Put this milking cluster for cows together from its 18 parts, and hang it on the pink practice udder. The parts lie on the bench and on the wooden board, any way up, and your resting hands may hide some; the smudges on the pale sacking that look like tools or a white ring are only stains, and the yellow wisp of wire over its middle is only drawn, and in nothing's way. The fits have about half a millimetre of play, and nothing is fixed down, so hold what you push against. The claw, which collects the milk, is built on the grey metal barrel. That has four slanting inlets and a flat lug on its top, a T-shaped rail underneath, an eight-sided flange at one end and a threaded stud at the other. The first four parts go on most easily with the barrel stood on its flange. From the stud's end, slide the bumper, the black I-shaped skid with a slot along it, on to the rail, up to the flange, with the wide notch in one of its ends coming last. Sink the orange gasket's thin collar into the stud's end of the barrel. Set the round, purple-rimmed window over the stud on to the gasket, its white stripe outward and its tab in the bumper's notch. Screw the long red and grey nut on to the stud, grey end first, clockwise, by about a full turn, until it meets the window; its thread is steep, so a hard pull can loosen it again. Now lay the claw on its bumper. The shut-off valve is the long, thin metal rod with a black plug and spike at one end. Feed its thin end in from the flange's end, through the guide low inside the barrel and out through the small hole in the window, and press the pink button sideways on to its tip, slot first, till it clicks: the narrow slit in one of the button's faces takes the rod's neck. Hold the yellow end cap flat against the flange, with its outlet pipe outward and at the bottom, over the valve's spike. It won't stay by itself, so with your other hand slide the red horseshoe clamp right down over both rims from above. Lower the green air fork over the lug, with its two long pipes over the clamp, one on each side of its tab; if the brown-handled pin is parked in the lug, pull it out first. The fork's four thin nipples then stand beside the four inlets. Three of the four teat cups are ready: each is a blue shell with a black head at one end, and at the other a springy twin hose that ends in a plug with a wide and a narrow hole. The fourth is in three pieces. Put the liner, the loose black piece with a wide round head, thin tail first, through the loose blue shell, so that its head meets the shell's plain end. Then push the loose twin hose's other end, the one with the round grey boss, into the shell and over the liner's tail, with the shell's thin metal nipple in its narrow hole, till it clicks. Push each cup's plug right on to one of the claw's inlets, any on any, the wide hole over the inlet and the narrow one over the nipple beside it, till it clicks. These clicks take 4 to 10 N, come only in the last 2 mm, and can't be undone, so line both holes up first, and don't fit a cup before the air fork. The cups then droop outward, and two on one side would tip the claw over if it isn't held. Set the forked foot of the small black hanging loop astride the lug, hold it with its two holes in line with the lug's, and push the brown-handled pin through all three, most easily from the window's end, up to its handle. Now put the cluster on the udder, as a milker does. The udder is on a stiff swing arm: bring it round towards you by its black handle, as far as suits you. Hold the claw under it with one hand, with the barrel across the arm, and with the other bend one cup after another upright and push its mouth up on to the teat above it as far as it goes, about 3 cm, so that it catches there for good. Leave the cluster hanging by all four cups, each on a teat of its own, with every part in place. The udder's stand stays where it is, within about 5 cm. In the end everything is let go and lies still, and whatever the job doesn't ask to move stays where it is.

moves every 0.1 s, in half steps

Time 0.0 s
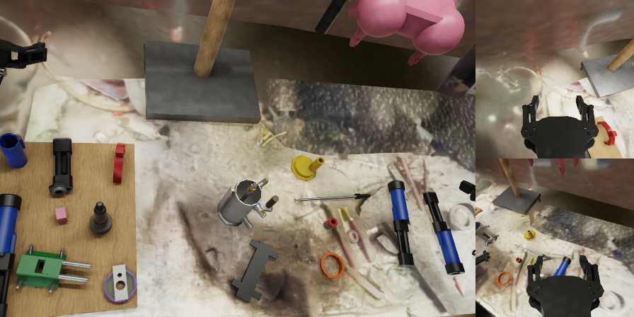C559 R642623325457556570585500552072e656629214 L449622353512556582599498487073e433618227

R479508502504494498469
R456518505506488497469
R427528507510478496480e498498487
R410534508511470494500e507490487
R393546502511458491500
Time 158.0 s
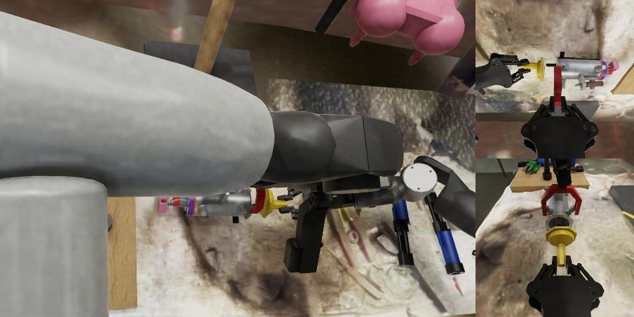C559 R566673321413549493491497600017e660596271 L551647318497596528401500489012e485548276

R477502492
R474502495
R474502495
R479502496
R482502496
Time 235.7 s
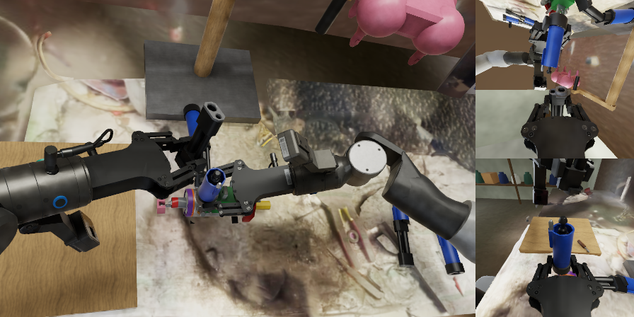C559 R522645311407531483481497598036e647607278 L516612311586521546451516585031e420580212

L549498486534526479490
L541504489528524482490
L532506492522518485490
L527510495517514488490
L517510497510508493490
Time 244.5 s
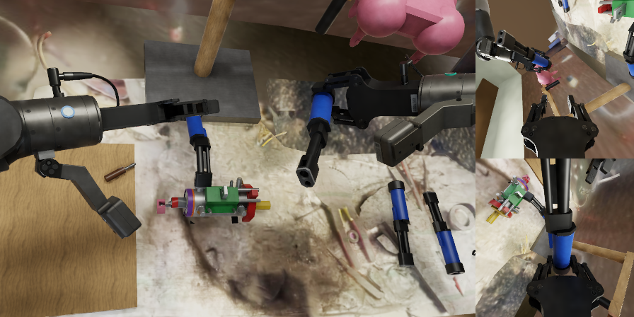C559 R560609342435567536446426539036e663580269 L519606327589519541465587535041e423578230

R523452519555486500490 L544496529448494494500e517498555
R513454510554484502490 L544500529446494496500e520496558
R509458505552484503490e526518456 L544504526445496494500
R500462497554484504490e522518457 L540506525445496494500
R497464492552484506490 L537510525446494496500
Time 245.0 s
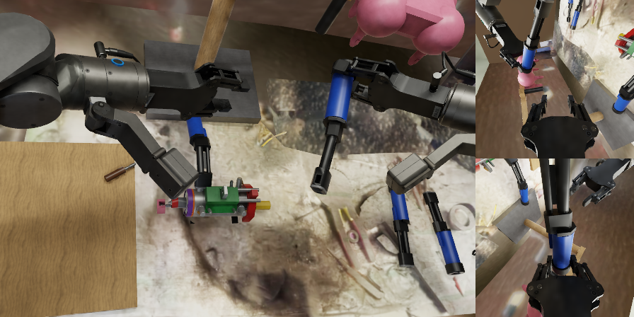C559 R560596343425541553446416489036e670583259 L530607333589532532471594485041e429575245

R488468483551482505490 L533512523445494497500
R485468483551484507490 L532512522445494497500
R483472478551482507490 L526514522445494497500
R481476476550482506490 L523516519445494497500
R477476475550482506490 L519516521445492497500e538506547
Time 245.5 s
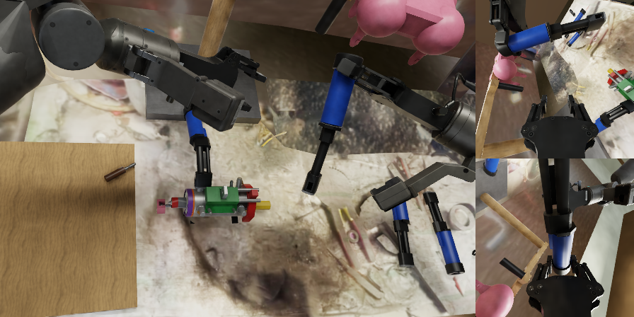C559 R554586337414510550458431441036e672584252 L537610338589542518477575438041e438571258

R474478475551482505490 L519518518443492498500e539514546
R475482476551482505490 L519516515450494497500
R473482477551482505490 L517514514458496498500
R476488482551482502490 L512514511466496498500
R476490482552482500490e485532527 L511514508474496498500
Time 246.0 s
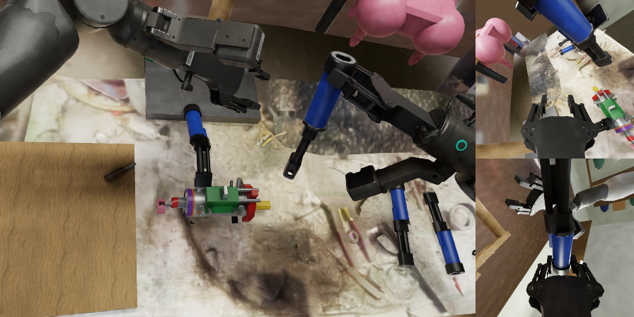C559 R546579329406486532474468409036e670587256 L540613341589544505482545413041e446573266

R480496489552484500490e481536529 L510512504483496500500
R483496492551484499490 L507506501492498500500
R486506497552484495490
R487512502554486493490
R492520509549490492490
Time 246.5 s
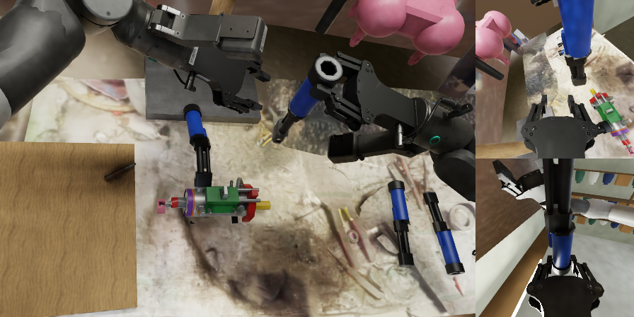C559 R541579326403480510488511401036e665593264 L541614341589544504484540410041e447574268

R495524511542492491490
R497526514532496492490
R498526517527500495490
R500522514517500497490
R502516510508500497490
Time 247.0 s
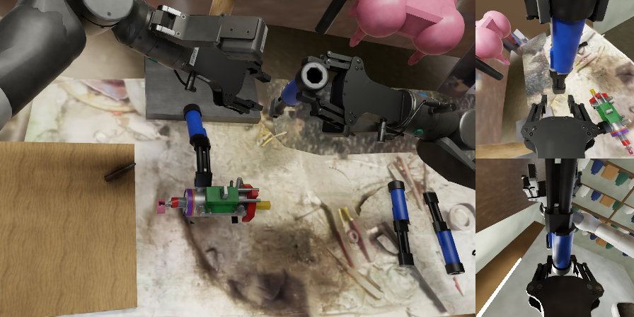C559 R540584328401484500493538408036e661595269 L541614341589544503484540410041e448574268

R502510507
R502506504
R503504503
R503504503
R504504504
R504504504
R503504503
R503504503
R503504503
R503504503
R503504503
R504504504
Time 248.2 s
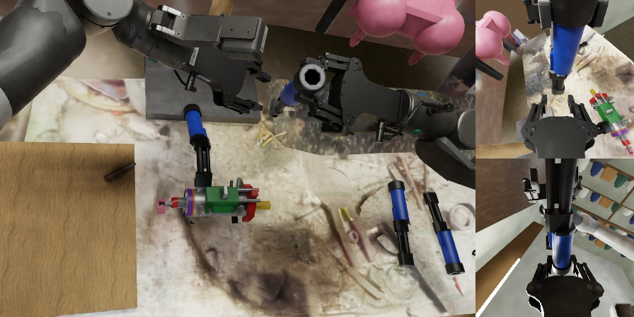C559 R539585328401484500494540408036e661595269 L541614341589544503484540410041e448574268

R503502506
hold
hold
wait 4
L508506500497498500500
L517510500
